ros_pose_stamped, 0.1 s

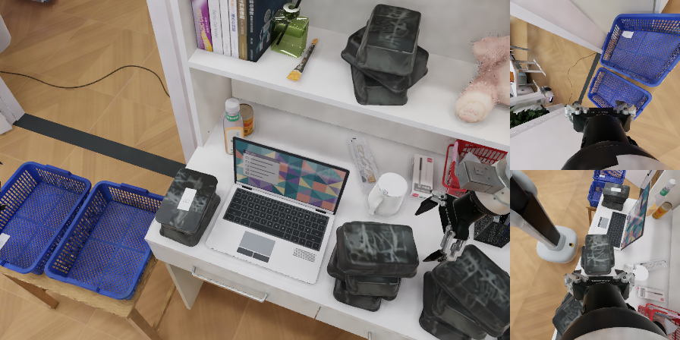R 523 -285 239, -6 32 -94, 98 20 0, 102. L 442 713 137, 50 28 -82, -75 -33 -58, 102. Camera 87 -55 1003, 55 16 -82, 27 -96 0
right_pose: {position: {x: 0.5230, y: -0.2850, z: 0.2385}, orientation: {x: -0.622, y: -0.765, z: -0.107, w: 0.127}}
right_gripper: {position: 0.1018}
left_pose: {position: {x: 0.4423, y: 0.7126, z: 0.1374}, orientation: {x: -0.802, y: 0.515, z: -0.143, w: 0.267}}
left_gripper: {position: 0.1018}

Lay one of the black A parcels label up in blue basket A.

right_pose: {position: {x: 0.5237, y: -0.2835, z: 0.2385}, orientation: {x: -0.622, y: -0.766, z: -0.106, w: 0.126}}
left_pose: {position: {x: 0.4421, y: 0.7116, z: 0.1379}, orientation: {x: -0.801, y: 0.516, z: -0.142, w: 0.268}}
